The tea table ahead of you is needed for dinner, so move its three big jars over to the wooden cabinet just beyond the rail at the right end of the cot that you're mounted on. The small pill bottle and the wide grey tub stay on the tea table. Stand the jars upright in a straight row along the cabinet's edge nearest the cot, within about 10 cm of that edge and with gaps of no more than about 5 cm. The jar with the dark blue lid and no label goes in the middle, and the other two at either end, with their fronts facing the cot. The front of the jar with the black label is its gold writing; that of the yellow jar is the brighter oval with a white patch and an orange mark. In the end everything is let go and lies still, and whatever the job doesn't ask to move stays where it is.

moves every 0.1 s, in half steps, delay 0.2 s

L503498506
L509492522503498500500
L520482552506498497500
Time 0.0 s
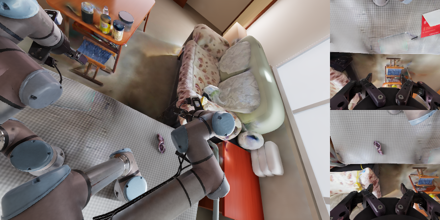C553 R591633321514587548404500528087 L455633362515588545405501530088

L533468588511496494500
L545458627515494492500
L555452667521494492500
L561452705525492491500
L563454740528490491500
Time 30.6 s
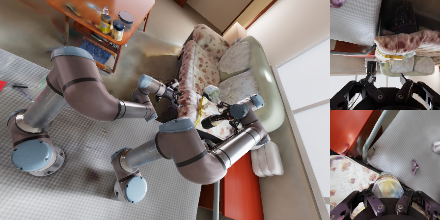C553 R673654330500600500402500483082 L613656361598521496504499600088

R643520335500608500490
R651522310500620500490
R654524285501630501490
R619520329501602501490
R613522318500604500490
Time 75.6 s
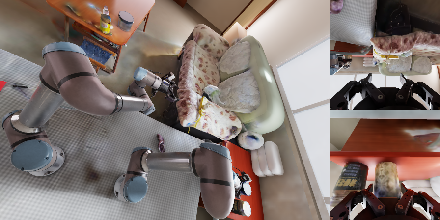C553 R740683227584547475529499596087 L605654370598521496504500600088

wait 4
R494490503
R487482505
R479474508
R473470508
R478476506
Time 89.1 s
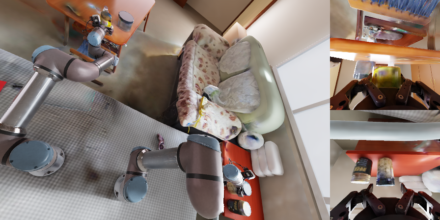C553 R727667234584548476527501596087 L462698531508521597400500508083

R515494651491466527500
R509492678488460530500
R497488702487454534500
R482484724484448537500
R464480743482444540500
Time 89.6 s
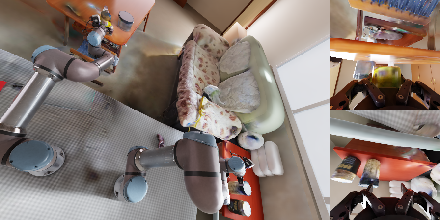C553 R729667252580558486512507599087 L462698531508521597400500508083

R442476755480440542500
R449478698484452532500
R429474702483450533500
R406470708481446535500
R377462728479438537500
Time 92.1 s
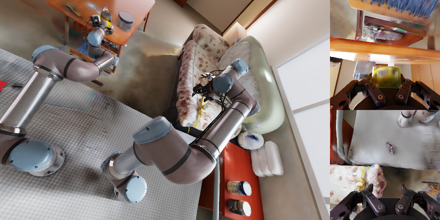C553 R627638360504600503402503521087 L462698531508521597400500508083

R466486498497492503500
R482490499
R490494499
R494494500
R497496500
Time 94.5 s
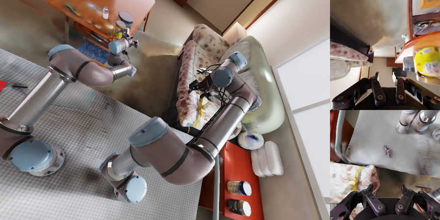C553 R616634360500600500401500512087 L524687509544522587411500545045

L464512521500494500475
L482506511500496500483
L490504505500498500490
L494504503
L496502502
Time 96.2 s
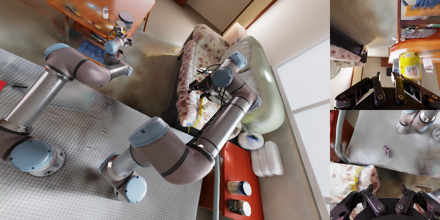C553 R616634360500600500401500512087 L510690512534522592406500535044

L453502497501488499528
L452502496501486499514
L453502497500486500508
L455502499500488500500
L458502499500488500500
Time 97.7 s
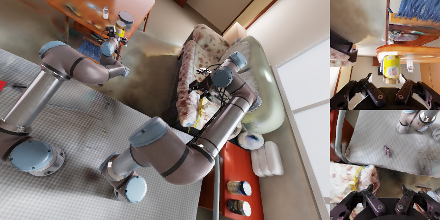C553 R616634360500600500401500512087 L494692512519521596402500519087

L484504502
L487506502499496501500
L487504502
L489504500500496500500
L490504502
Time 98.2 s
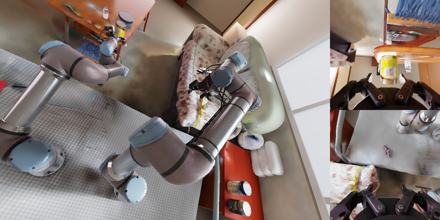C553 R616634360500600500401500512087 L491692512517521596402500518087

L490504502
L492504500
L492504500500496500500
L492502500
L492504500
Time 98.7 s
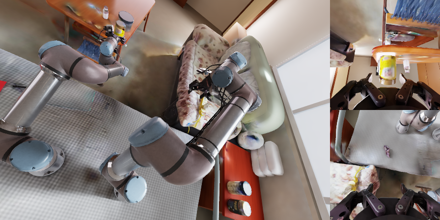C553 R616634360500600500401500512087 L490692512516521597401500516087

L492504500
L492504500
L492504500500498500500
L492504500
L494504500
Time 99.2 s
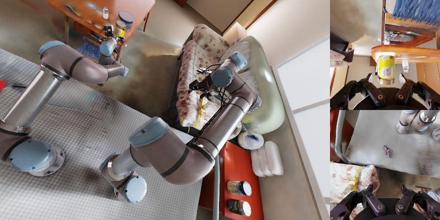C553 R616634360500600500401500512087 L489692513514521597401500515087

L497504500
L497504500
hold
hold
hold
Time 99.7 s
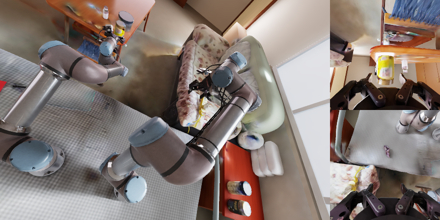C553 R616634360500600500401500512087 L488693513514521597401500514087

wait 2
L503506508
L503512520
L505518530
L507522537
L507524539
L507524539
L507524539
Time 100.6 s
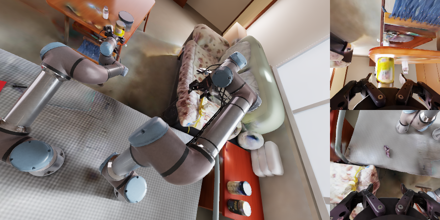C553 R616634360500600500401500512087 L488695516513521597401500514087

L507524539
L507524542
L507526542
L507526542
L506526541
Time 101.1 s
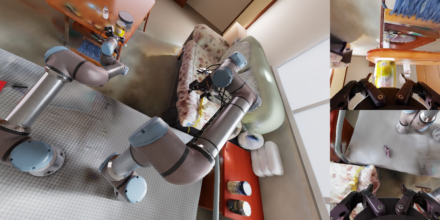C553 R616634360500600500401500512087 L489699522513521597401500514087

L506522541
L506518541
L507514539
L507510537
L507508534
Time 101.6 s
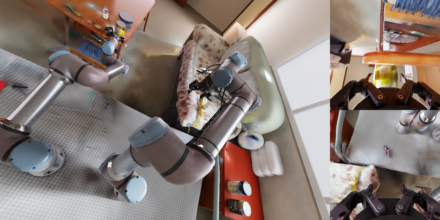C553 R616634360500600500401500512087 L490703528513521597401500514087

L505504532
L505502524
L503500520
L503500514
L502500510500500500460
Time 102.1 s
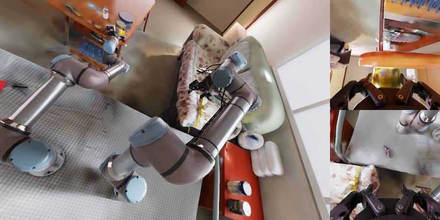C553 R616634360500600500401500512087 L490704533513521597401500514087

L502498507500500500460
L502498504500500500460
hold
L501498501500500500460
L501498501500500500460
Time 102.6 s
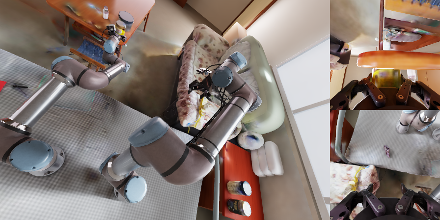C553 R616634360500600500401500512087 L491705534513521597401500514083

L500498500500500500460
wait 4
L500486497
L500474497
L500474497
L500464492
L500458489
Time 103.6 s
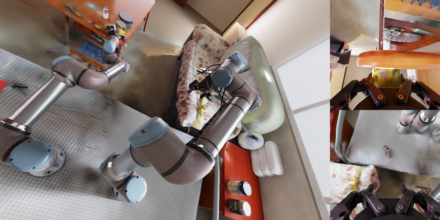C553 R616634360500600500401500512087 L491705534513521597401500514083

L498462487
L501468490
L501476493
L501484496
L501488499
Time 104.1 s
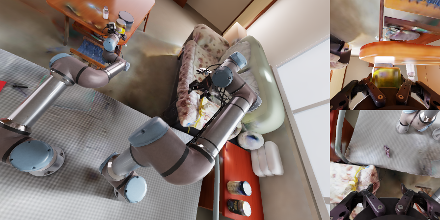C553 R616634360500600500401500512087 L490700533513521597401500514083

L501490499
L503492500
L503492500
L503492500
L503492500
L503492500
L500492500
L500492500
L500494500
hold
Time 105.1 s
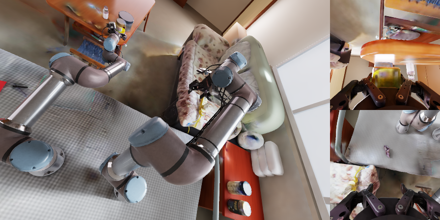C553 R616634360500600500401500512087 L490699532513521597401500514083

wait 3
L522494494500504500490
L588482470499516501490
L686462430499534501490
L797442370499558501490
L762450381499550501490
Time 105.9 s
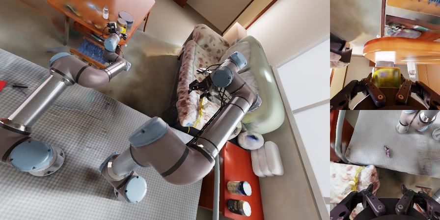C553 R616634360500600500401500512087 L494697531515521597401500516083

L699462404499540501490
L753450353499552501490
L693462382499540501490
L789438291499564501490
L729450325499552501490
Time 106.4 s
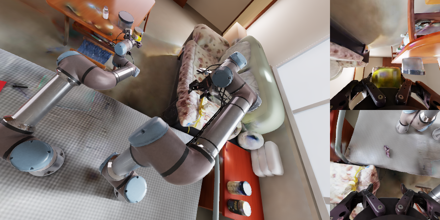C553 R616634360500600500401500512087 L530689515538522590408499539083

L674464361499540501490
L732446279499558501490
L678460321499546501490
L644468352499536501490
L697448257500556500490
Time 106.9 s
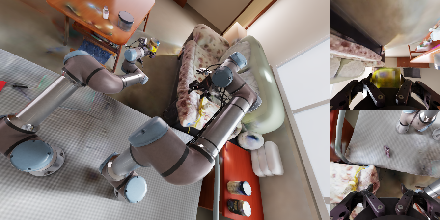C553 R616634360500600500401500512087 L565682489560522577422499562083

L653460301500546500490
L623468336500538500490
L661452237500558500490
L623464287500546500490
L662444169500568500490
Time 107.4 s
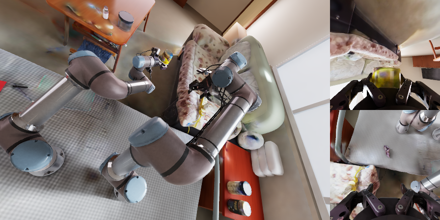C553 R616634360500600500401500512087 L590675460577522560439500579083

L621456233500554500490
L587468296500542500490
L589460230500554500490
L561472291500542500490
L567460209500556500490
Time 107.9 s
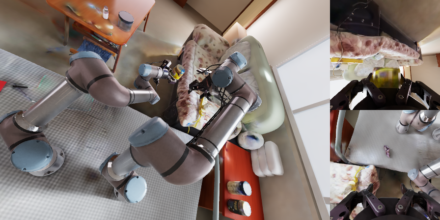C553 R616634360500600500401500512087 L610668422591522536463500593083

L546470272500544500490
L539466233501552499490
L525468236500550497490
L514476294501540499490
L507482334500532500490
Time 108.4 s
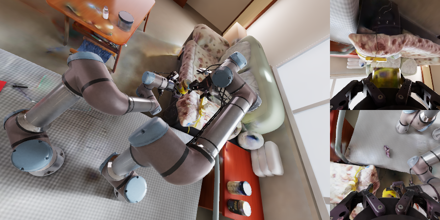C553 R616634360500600500401500512087 L619662385597521512487500599083

L501492397500520500490
L499498439500512500490
L499500466500506500490
L499502483
L500504492
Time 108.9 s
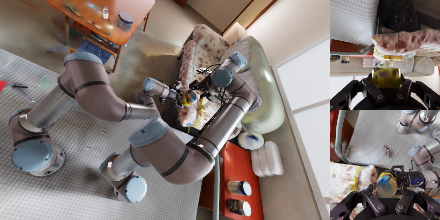C553 R616634360500600500401500512087 L621659362598521497503500600083

L498504496
L499504499
L499504499
hold
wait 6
R500512503
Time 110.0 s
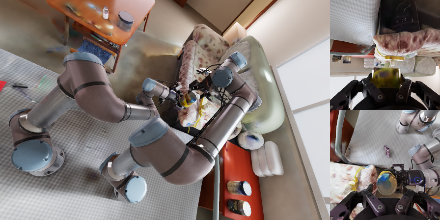C553 R616634360500600500401500512087 L620659360598521497504500600083

R499524504
R499534504
R497538506
R496534504
R497532503
R497530503
R499528501
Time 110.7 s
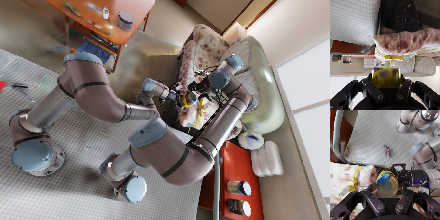C553 R616638361500600500401500512087 L620659360598521497504499600083

R497526500
R497524500
R497522500
R499520499
R499520499
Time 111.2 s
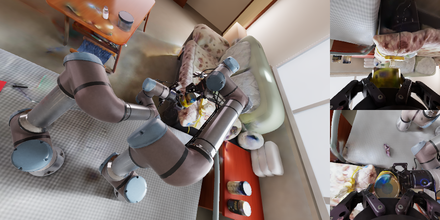C553 R616643361500600500401500512087 L620659360598521497504499600083

R499518499
R500516500
R500514500
R500512500
R500510500
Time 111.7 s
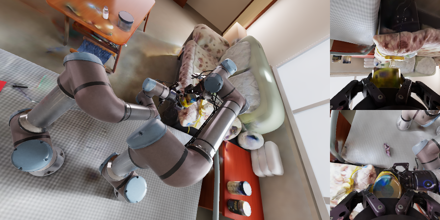C553 R616646361500600500401500512087 L620659360598521497504499600083

R499510499
R499508499
R499508499
R499508499
R500508500
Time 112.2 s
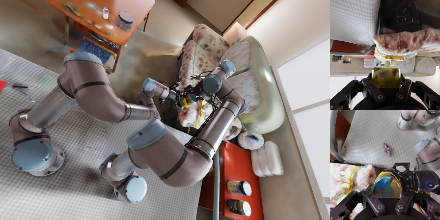C553 R616647361500600500401500512087 L620659360598521497504499600083

R500508500
R500508500
R500508500
R499508499
R499508499
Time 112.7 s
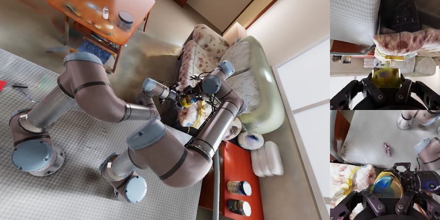C553 R616648361500600500401500512087 L620659360598521497504500600083

R499506499
R500504500500500500460
R500502500500500500460
R500500500500500500460
hold
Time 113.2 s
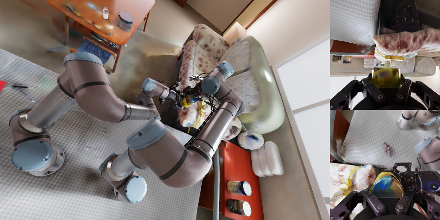C553 R616650361500600500401500512087 L620659360598521497504500600083

R497500500500500500460
R497500500500500500460
R497500500500500500460
hold
hold
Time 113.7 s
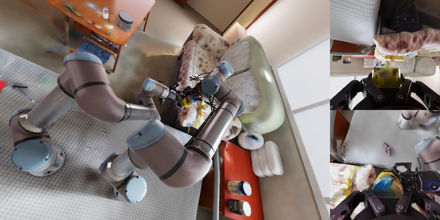C553 R616650361500600500401500512081 L620659360598521497504500600083

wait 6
L500500500500500500514
L500500500500500500505
L500500500500500500505
L500500500500500500505
L500500500500500500505
hold
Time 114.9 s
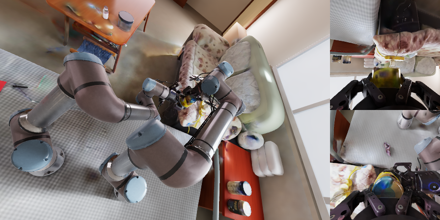C553 R615650361500600500401500512081 L620659360598521497504500600085

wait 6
L494498500
L489498500
L483498501
L479496502
L477496501
L479496502
L483496501
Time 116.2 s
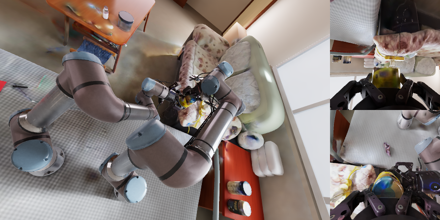C553 R615650361500600500401500512081 L619659360598521497504500600088

L477490501
L472482501
L469478501
L473480502
L480486501
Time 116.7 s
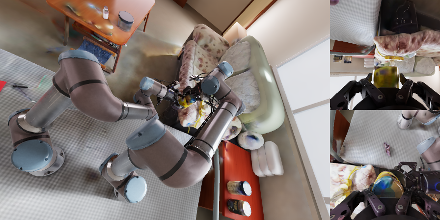C553 R615650361500600500401500512081 L616658360598521497504500600088

L489492500
L493496499
L496498499
hold
hold
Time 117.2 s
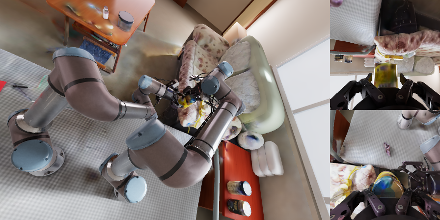C553 R615650361500600500401500512081 L613656360598521497504500600088

hold
R517500499500502500490
R565502495500508500490
R635506484500516500490
R720514464500526500490
R805524432500536500490
R758522438500530500490
R809532395500536500490
R731526415499528501490
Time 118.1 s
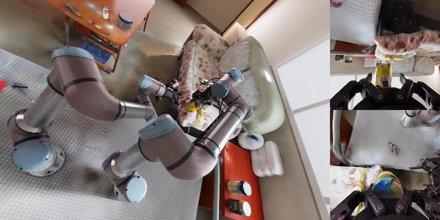C553 R638650358500600500402500521081 L613656360598521497504500600088

R787538363499536501490
R718530387499528501490
R777546324500536500490
R712538356500528500490
R763552289500536500490
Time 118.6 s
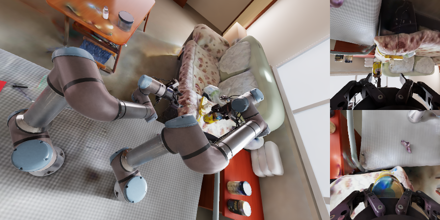C553 R679655342500600500407500538081 L613656360598521497504500600088

R700542331500526500490
R736558263500534500490
R676548312500526500490
R700562251500532500490
R646548306500524500490
